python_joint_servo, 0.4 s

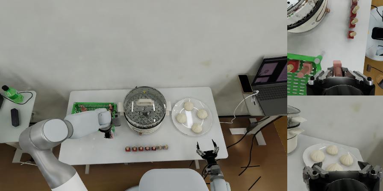R joints -107 69 50 118 12 -4 -7, 389 -383 174, 95 -2 -32, 7 -96 25, 90. L joints 115 65 -49 -100 -72 24 31, 440 228 180, 1 0 -100, -100 -8 -1, 21. Camera 76 37 1348, 49 -3 -87, -3 -100 1
right.servo_j([-1.860, 1.211, 0.875, 2.053, 0.213, -0.072, -0.126])
right.gripper.move(0.090)
left.servo_j([2.013, 1.135, -0.851, -1.749, -1.262, 0.411, 0.541])
left.gripper.move(0.021)

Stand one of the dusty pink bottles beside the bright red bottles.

left.servo_j([2.122, 1.212, -0.860, -1.785, -1.347, 0.411, 0.379])
left.gripper.move(0.016)
